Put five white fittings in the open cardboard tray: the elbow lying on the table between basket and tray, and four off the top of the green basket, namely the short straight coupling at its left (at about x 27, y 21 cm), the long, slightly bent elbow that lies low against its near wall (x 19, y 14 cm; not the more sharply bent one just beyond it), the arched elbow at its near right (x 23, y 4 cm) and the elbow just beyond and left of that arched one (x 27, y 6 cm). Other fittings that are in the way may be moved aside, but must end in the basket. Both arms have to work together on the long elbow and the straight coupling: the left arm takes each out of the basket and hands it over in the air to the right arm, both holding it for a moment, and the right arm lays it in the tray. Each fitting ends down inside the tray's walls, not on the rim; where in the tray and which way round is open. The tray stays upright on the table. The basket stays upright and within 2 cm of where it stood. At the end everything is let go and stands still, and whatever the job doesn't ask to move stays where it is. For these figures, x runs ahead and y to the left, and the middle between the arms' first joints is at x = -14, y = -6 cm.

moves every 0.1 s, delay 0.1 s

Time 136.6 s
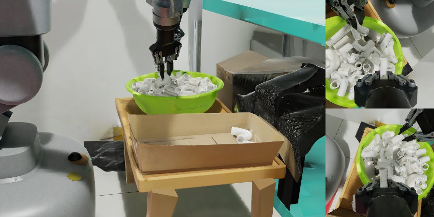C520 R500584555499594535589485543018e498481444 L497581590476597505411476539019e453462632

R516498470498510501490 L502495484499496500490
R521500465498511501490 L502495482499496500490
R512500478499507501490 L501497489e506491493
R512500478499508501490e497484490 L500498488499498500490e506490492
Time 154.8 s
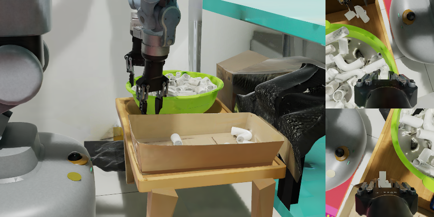C520 R489607529491599512582500557040e501460463 L477601575493599493401493509028e461447619

R495517504500497500500
R498509503e501513499
R499508501e501513495
R499508502
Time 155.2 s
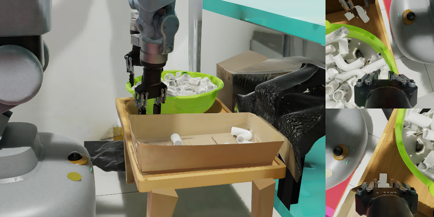C520 R488612530491599512580500560040e501465465 L477601575493599493401493509028e461447619

R499509501
R500507502
R499507502
R499506502e500511497
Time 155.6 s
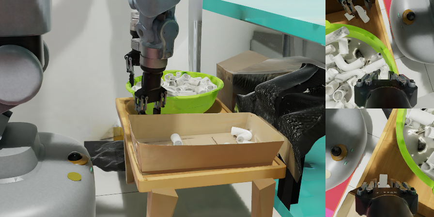C520 R487615530491599512581500559040e501469465 L477601575493599493401493509028e461447619

R499506501e500511496
R498505501
R500503500
hold
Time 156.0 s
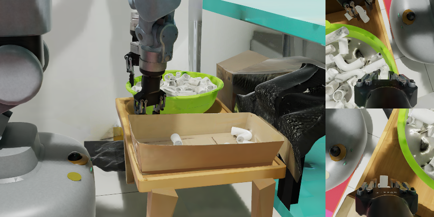C520 R487617530491599512580500560040e501472464 L477601575493599493401493509028e461447619

hold
hold
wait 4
R500500500500499500467 L499501501500499499479
R500500500500499500467 L499501501500499499479
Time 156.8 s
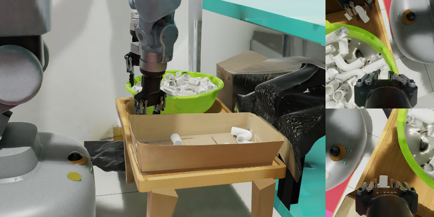C520 R487617530491599512580500560035e501472464 L477601575493599493401493509025e461447619

R499500500500500500476 L500501501500500500485
R499500500500500500483 L500501501500500500485
R500500500500500500483 L500500501500500500485
R499500500500500500483
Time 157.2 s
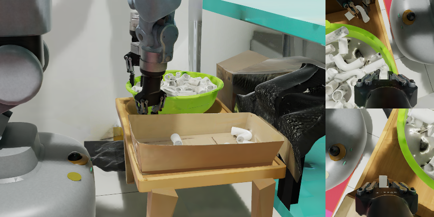C520 R487617530491599512580500560024e501470464 L476601575493599492401494508023e461447619

R499485502 L500496501
R499470503 L500491502
R502473504 L500491502
R501473502 L501490501
R499468501 L501488501
